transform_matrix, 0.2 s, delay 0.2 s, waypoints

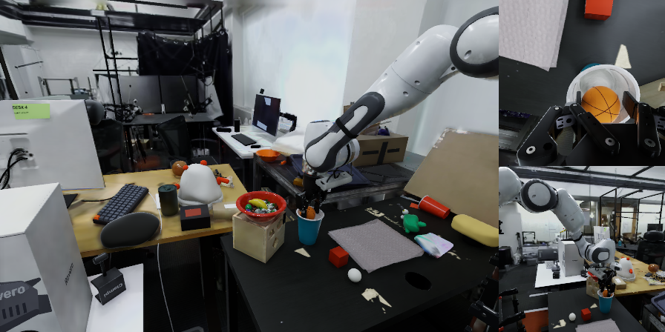R 692 -83 119, 0 0 -100, 13 99 0, 63. Camera 239 595 597, 72 -60 -35, -64 -77 0
matrix: -0.992 0.129 -0.004 0.692 0.129 0.992 0.002 -0.083 0.004 0.002 -1.000 0.119; gripper: 0.063

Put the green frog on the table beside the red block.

matrix: -0.991 0.137 0.000 0.684 0.137 0.991 -0.003 -0.083 0.000 -0.003 -1.000 0.154; gripper: 0.064
